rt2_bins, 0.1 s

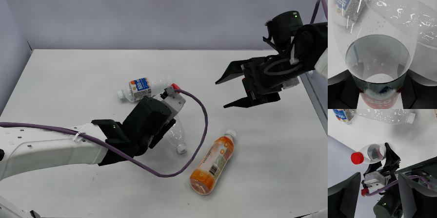R 301 -147 253, 31 43 -85, -85 -27 -45, 57. L 310 57 114, 82 -17 -54, -45 -76 -46, 52. Camera -115 4 709, 63 0 -78, 0 -100 0

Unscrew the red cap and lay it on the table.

0 127 132 131 134 134 127 96 125 127 128 132 118 122 222
